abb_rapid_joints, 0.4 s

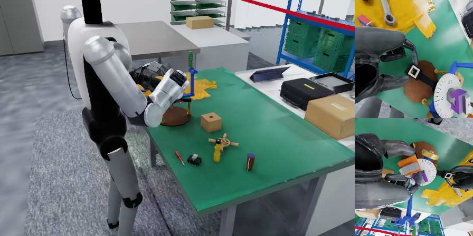R joints -28 -3 33 -89 37 54 5, 344 -2 170, -29 39 -87, 80 61 1, 39, tips 74 130 69, 41 141 146, 26 99 68, 2 107 72, -20 113 68. L joints -3 6 -4 -81 -9 -25 2, 379 160 102, 11 -93 -35, -99 -11 0, 30, tips 51 -124 90, 6 -132 147, -8 -97 68, -29 -99 69, -49 -97 67. Camera -161 -1176 768, 38 77 -51, 90 -44 0
T_ROB_R: MoveAbsJ [-27.9,-2.8,32.6,-88.9,36.9,53.7,4.9], vmax, fine, tool0;
T_ROB_R: g_MoveTo 39.3;
T_ROB_R: Set_thumb [74.1,130.3,69.3];
T_ROB_R: Set_index [41.2,141.3,146.3];
T_ROB_R: Set_middle [25.9,99.5,68.4];
T_ROB_R: Set_ring [1.6,106.8,71.5];
T_ROB_R: Set_little [-20.5,113.1,67.7];
T_ROB_L: MoveAbsJ [-3.5,5.8,-4.4,-81.0,-9.5,-25.1,2.5], vmax, fine, tool0;
T_ROB_L: g_MoveTo 30.1;
T_ROB_L: Set_thumb [50.8,-124.3,90.1];
T_ROB_L: Set_index [5.8,-131.8,147.5];
T_ROB_L: Set_middle [-8.4,-96.6,67.7];
T_ROB_L: Set_ring [-29.4,-99.3,69.3];
T_ROB_L: Set_little [-49.2,-97.3,67.4];

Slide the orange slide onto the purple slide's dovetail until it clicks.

T_ROB_R: MoveAbsJ [-29.9,-2.2,34.5,-85.9,37.6,52.6,2.1], vmax, fine, tool0;
T_ROB_R: g_MoveTo 0.0;
T_ROB_R: Set_thumb [74.2,130.3,69.4];
T_ROB_R: Set_index [41.1,140.8,146.1];
T_ROB_R: Set_middle [25.9,99.4,68.5];
T_ROB_R: Set_ring [1.6,106.9,71.4];
T_ROB_L: g_MoveTo 0.0;
T_ROB_L: Set_thumb [50.7,-124.3,90.1];
T_ROB_L: Set_index [5.9,-131.2,147.3];
T_ROB_L: Set_little [-49.2,-97.4,67.3];
